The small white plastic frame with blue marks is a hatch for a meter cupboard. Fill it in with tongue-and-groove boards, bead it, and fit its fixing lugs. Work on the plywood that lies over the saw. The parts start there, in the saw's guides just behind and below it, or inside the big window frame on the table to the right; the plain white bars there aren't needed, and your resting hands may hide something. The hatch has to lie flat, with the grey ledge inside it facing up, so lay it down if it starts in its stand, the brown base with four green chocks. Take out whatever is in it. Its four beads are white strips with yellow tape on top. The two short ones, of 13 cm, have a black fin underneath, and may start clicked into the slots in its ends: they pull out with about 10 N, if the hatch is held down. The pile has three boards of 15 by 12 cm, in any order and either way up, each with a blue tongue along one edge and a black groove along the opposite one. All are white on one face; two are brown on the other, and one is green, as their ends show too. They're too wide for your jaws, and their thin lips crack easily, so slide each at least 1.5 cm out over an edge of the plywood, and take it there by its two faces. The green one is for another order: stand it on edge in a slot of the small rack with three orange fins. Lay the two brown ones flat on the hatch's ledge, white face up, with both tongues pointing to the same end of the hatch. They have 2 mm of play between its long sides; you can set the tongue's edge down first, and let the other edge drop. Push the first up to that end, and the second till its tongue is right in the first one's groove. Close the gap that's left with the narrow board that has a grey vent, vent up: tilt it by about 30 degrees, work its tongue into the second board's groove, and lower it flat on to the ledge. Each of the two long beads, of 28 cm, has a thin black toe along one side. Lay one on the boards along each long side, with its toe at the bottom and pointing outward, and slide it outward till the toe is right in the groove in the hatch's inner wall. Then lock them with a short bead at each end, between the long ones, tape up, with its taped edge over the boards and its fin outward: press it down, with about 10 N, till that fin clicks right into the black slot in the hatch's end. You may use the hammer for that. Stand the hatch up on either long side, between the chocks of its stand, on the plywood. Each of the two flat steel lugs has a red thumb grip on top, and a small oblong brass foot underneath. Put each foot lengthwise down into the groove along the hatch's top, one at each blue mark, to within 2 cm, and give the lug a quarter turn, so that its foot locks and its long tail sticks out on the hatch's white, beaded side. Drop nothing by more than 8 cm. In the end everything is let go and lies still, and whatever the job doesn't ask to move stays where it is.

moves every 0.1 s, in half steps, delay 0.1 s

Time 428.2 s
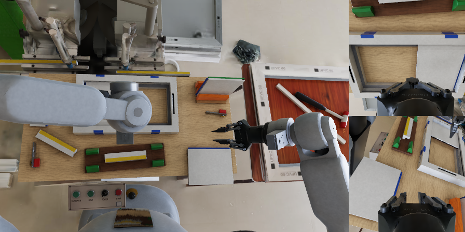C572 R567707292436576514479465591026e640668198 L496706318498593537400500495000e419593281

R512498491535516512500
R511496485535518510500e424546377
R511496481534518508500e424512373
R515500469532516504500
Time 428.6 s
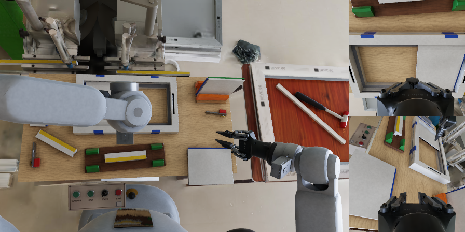C572 R569706292434565537491444582026e627683179 L496706318498593537400500495000e419593281

R512498467532518504500
R512492465532522504500e363518388
R512490461532522502500e347506395
R513496447530524501500
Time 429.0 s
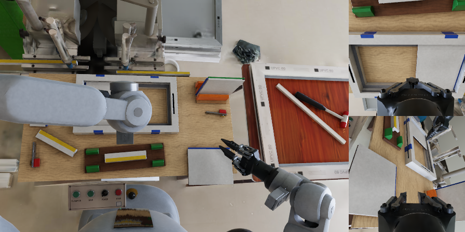C572 R572705287438551560502425566026e604688156 L496706318498593537400500495000e419593281

R511496445530526501500
R511498437528528501500e426290375
R511498431526528501500e500190380
R495508432516516499500e538214412
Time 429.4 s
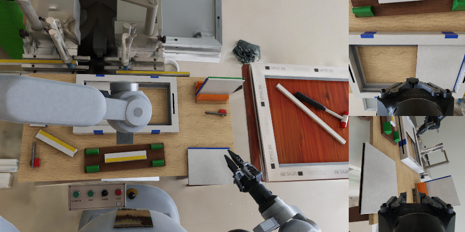C572 R577704278453535581512412545026e572680138 L496706318498593537400500495000e419593281

R486506411520516499500e493238440
R483502395524520499500e442284461
R485502403522520499500e421348478
R485510401522524497500e379406490
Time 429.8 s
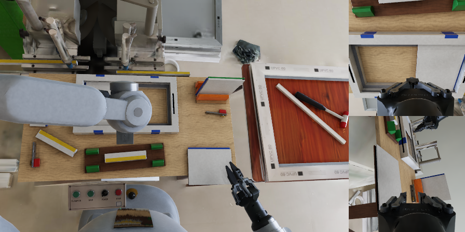C572 R577704269461527588514407534026e572649127 L496706318498593537400500495000e419593281

R488518408522526493500e410424498
R497518446512522497500
R486528463510516496500
R485530471515518487500e508492500
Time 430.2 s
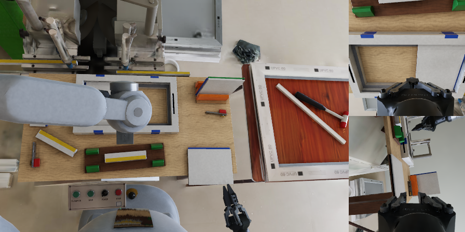C572 R575706253477513597512402516026e556633126 L496706318498593537400500495000e419593281

R485534473512516493500e516498499
R479530485508510496500
R482526497508508494500
R488520501508508496500e528520499
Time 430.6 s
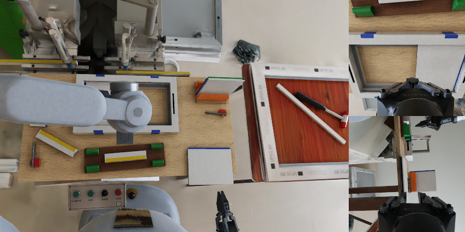C572 R572712249488506599506400507026e557634126 L496706318498593537400500495000e419593281

R490518500506508496500e548510500
R486518501504504498500
R488512501
R492510500504502498500e542508502
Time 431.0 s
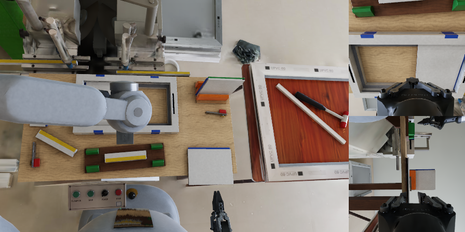C572 R570715249492503600503400503026e562637126 L496706318498593537400500495000e419593281

R494510500504504496500e556506503
R488512501
R490510500502502500500
R496506500e526508503
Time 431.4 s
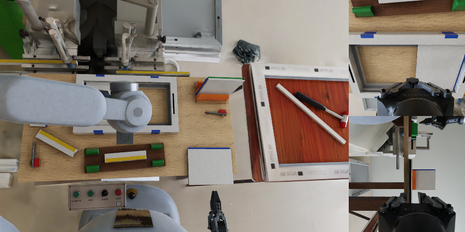C572 R569717249494501600501400501026e568639126 L496706318498593537400500495000e419593281

Re528502503
R494500500
hold
hold
